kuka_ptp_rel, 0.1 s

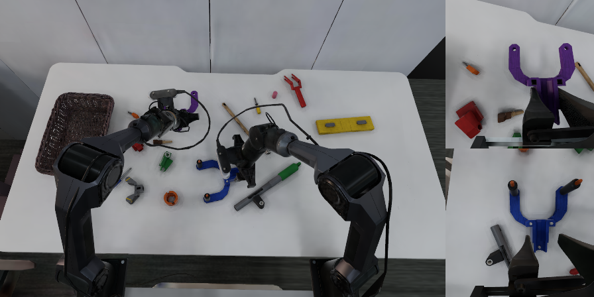R joints 33 118 -71 17 43 -84, 299 -50 55, -7 26 -96, 97 24 0, 56. L joints -22 122 -75 24 15 -49, 474 137 70, 53 -10 -84, 7 -99 16, 36. Camera -9 15 903, 41 -3 -91, -1 -100 3

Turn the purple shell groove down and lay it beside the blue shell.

R: GRIP(57.0)
L: PTP_REL {A1 -0.80, A2 -3.39, A3 3.00, A4 -6.50, A5 -2.03, A6 -2.28}
L: GRIP(0.1)
